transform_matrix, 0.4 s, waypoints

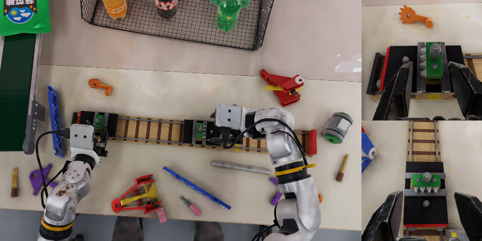R 329 -101 86, 4 71 -71, 100 -5 0, 54. L 328 193 56, 86 -4 -51, -5 -100 -1, 38. Camera 139 -29 850, 26 1 -97, 3 -100 0
right matrix: 0.036 0.998 0.041 0.329 0.705 -0.055 0.707 -0.101 0.708 0.004 -0.706 0.086; gripper: 0.054
left matrix: 0.512 -0.053 0.857 0.328 -0.039 -0.998 -0.038 0.193 0.858 -0.014 -0.513 0.056; gripper: 0.038

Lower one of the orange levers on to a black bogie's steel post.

right matrix: 0.036 0.998 0.041 0.329 0.706 -0.055 0.706 -0.101 0.707 0.003 -0.707 0.085
left matrix: 0.514 -0.054 0.856 0.299 -0.038 -0.998 -0.040 0.194 0.857 -0.012 -0.515 0.081
